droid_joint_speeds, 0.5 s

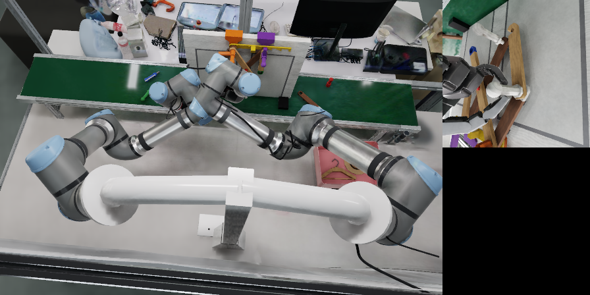R joints 44 5 65 81 -98 46, 655 102 468, 82 57 -3, 11 -22 -97, 14, tips -36 113 197, -34 144 198, -24 122 123, -46 121 109, -64 115 91. L joints -53 -145 -96 94 121 -70, 646 192 303, 96 -16 -23, -25 -13 -96, 34, tips 40 105 197, 36 154 198, 26 121 119, 47 120 105, 66 113 87. Camera -203 24 1623, 40 3 -92, 8 -100 0

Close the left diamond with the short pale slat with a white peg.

[0.02, 0.03, -0.05, -0.02, -0.04, -0.03, 1.00, 0.000, 0.000, 0.000, 0.000, 0.000, 0.000, 0.000, 0.000, 0.000, 0.000, 0.000, 0.000, 0.000, 0.000, 0.000, 0.00, 0.00, 0.00, 0.00, 0.00, 0.00, 0.61, 0.000, 0.000, 0.000, 0.000, 0.000, 0.000, 0.000, 0.000, 0.000, 0.000, 0.000, 0.000, 0.000, 0.000, 0.000]
